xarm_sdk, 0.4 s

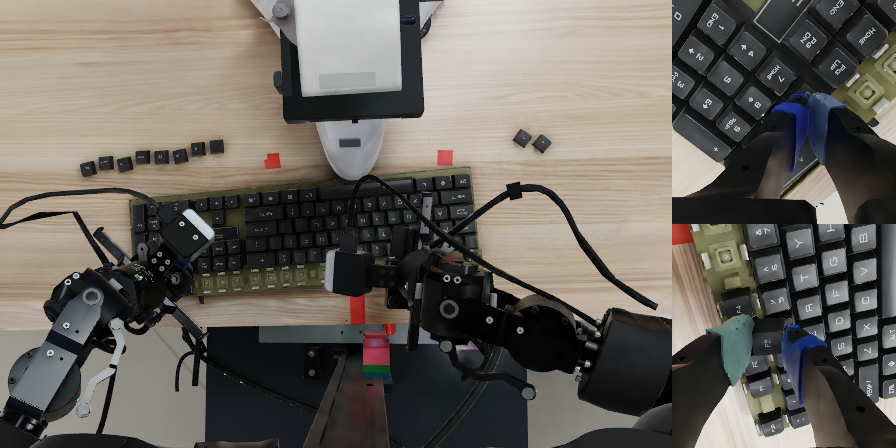R 164 -49 63, 21 19 -96, 98 -10 20, 16. L 154 211 40, 19 -19 -96, -71 -70 -1, 0. Camera 147 -7 853, 7 4 -100, -1 -100 -4
right.set_servo_cartesian([164.1, -48.9, 63.1, 168.3, -11.9, 86.8])
right.set_gripper_position(134)
left.set_servo_cartesian([153.8, 210.7, 39.7, -179.6, -15.7, -45.6])
left.set_gripper_position(0)

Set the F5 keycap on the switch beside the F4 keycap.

right.set_servo_cartesian([151.1, -19.5, 62.5, 169.0, -12.3, 86.9])
right.set_gripper_position(91)
left.set_servo_cartesian([153.6, 210.8, 39.5, -179.6, -15.7, -45.6])
